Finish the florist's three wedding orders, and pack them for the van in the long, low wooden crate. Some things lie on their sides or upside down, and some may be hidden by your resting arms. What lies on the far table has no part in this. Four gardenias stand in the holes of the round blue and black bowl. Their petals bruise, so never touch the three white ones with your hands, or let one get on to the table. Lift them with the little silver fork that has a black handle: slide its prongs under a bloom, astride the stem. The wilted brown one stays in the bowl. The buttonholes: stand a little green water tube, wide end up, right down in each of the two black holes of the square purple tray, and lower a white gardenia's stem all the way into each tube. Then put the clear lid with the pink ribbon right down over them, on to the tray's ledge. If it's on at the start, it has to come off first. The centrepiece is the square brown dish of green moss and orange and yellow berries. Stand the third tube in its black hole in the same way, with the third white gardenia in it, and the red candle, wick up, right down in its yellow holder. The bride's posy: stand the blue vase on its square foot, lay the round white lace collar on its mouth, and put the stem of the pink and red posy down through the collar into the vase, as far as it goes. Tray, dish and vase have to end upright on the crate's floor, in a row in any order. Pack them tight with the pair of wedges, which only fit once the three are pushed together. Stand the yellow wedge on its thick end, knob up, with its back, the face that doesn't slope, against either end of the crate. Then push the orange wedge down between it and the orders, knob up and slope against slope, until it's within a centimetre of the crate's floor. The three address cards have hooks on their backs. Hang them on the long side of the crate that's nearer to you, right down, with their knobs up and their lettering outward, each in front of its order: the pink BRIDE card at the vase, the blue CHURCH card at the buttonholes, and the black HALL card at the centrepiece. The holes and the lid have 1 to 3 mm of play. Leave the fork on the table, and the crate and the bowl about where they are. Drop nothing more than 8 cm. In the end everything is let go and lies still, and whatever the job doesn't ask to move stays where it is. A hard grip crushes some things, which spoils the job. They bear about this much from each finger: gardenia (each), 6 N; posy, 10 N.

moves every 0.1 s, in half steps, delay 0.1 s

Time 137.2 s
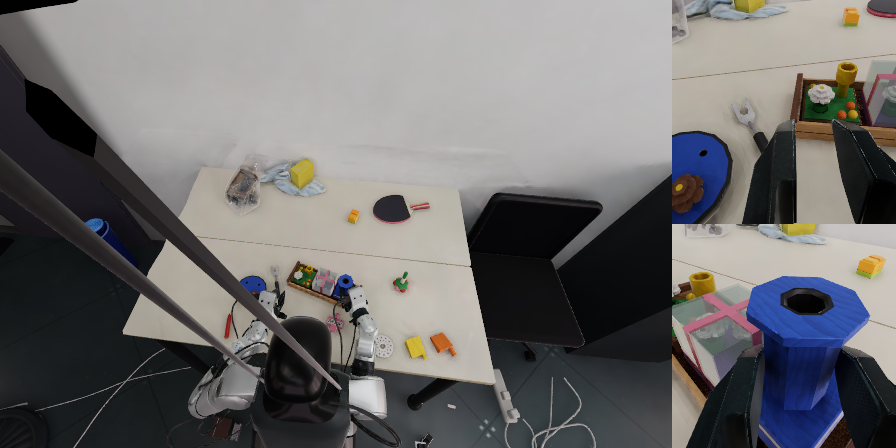C551 R516731372463518591593497538036e525730285 L465724362526526593596500473021e425719284

R500522500
R500516500
R502508500
Re508500500 Le500500502
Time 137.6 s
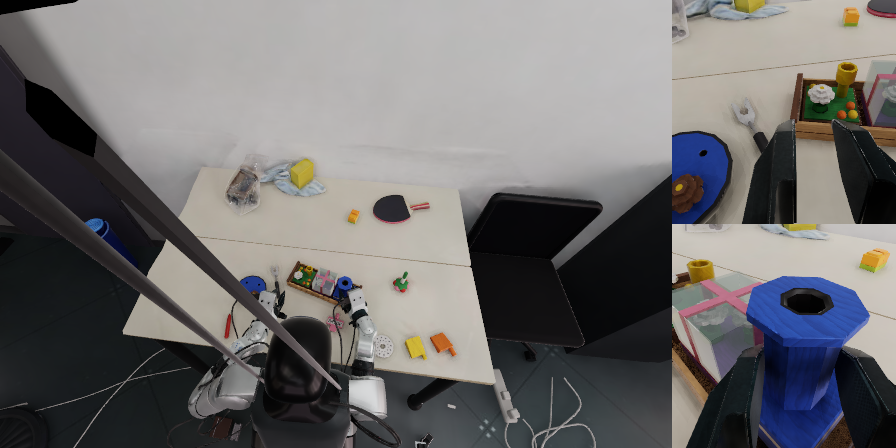C551 R516734372463518591592497538036e525730285 L465724362526526593596500473021e425719284

R494502502
R486502505
R488504505e502500504 Le500500502
R488504507
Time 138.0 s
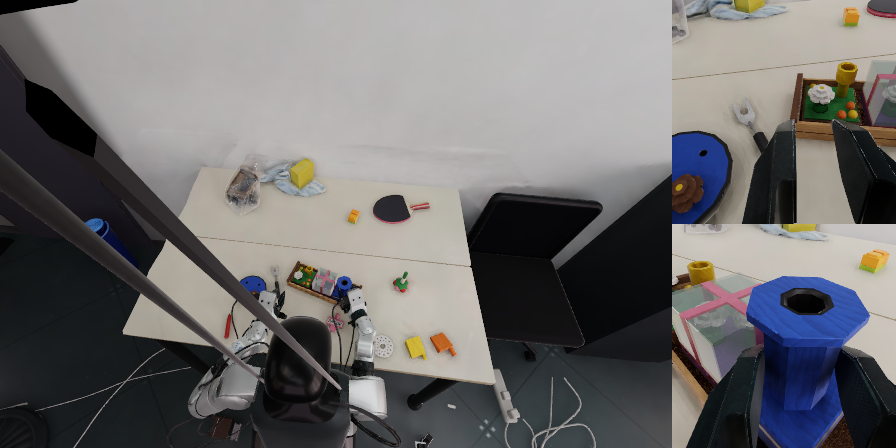C551 R515734372463518591593498538036e526730285 L465724362526526593596500473021e425719285

R484500509
R482502509
R488502507e500500506 Le500500502
R486502507
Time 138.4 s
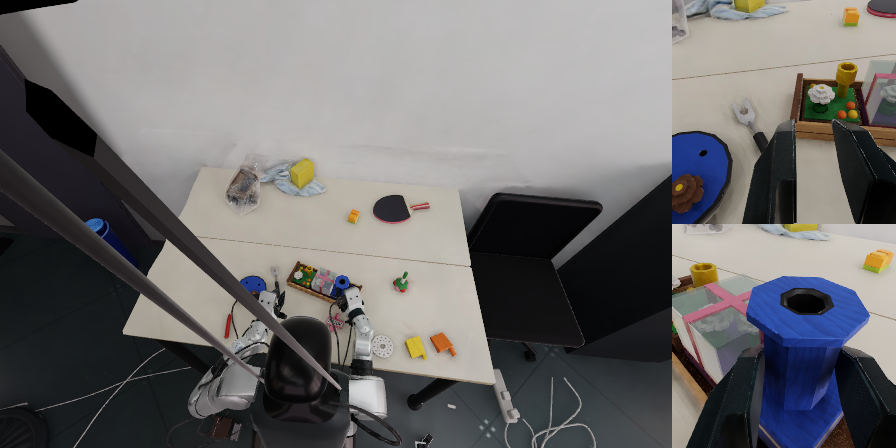C551 R513734373464518591593498537036e526730285 L465724362526526593596500473021e425719285

R488500505
R486502505
R488502505e502500504 Le500500502
R484502507
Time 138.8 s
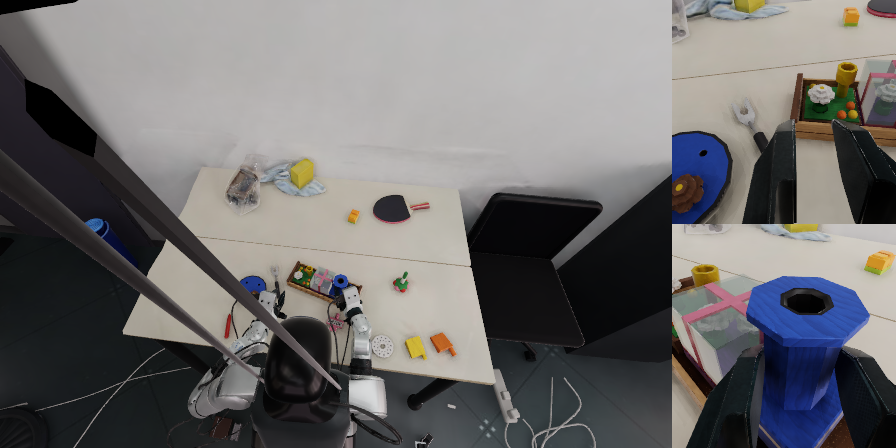C551 R512734374464518592593497537036e526730286 L465724362526526593596500473021e425719285

R486502505
R492502502
R494502500
R494502500
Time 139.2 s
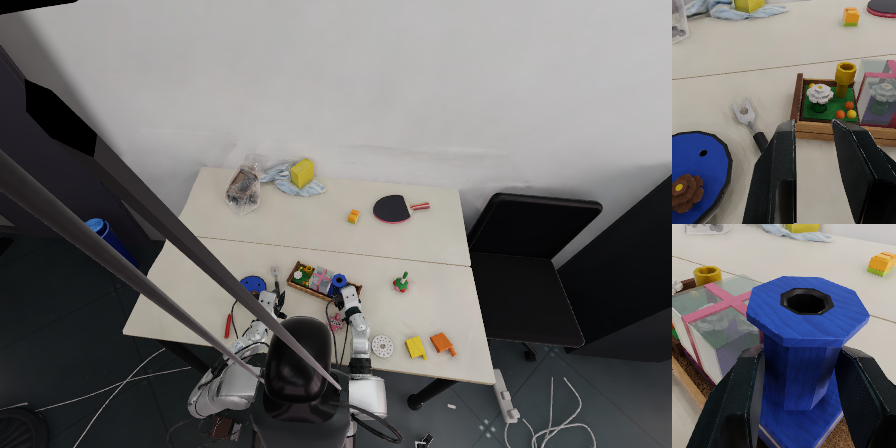C551 R511734374464518592593497537036e526730286 L465724362526526593596500473021e425719285

R494502502
R494502502
R496502500
hold
hold
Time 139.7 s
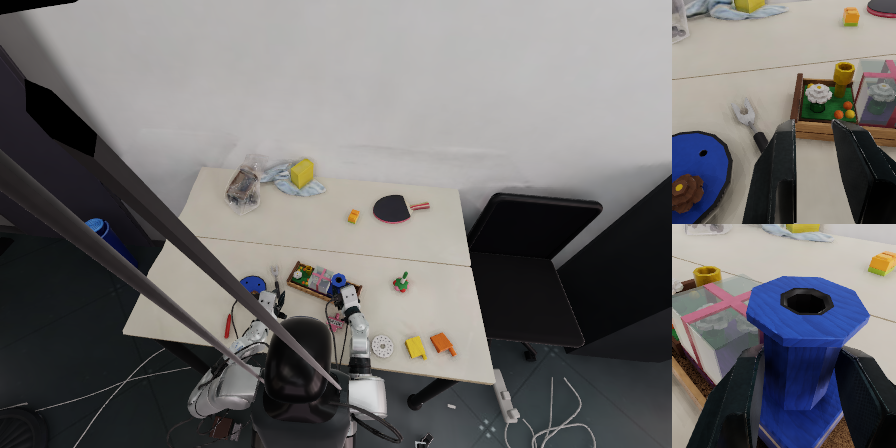C551 R511734375464518592593498537036e526730287 L465724362526526593596500473021e425719285

hold
R498502500500498500514
R500502500500500500507
hold
R504498502
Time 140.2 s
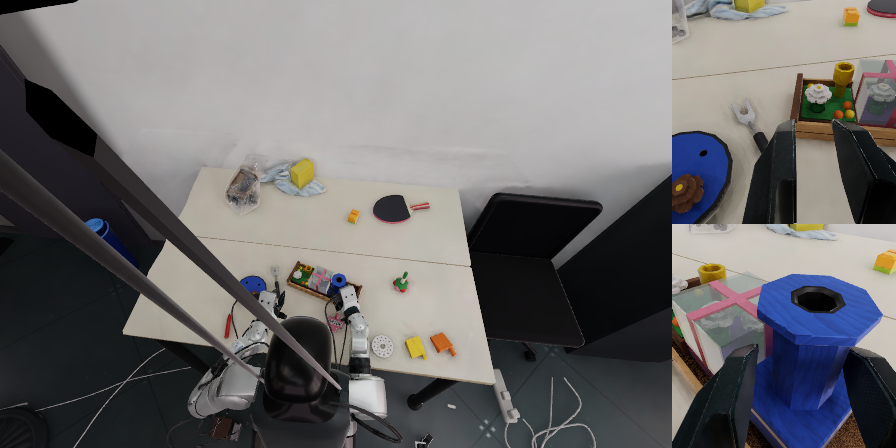C551 R510735375463519591592498538044e526730287 L465724362526526593596500473021e425719285

R504498502
R504498500
hold
R507496490
R511494479
R520492457
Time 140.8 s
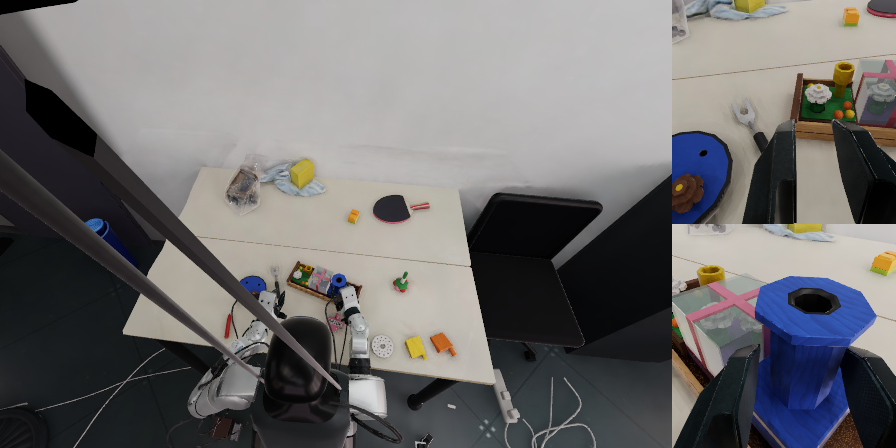C551 R510734374464518591593498537043e526730285 L465724362526526593596500473021e425719285

R525490443
R554494435498500498521
R583498435498500498521
R606504428496502498511
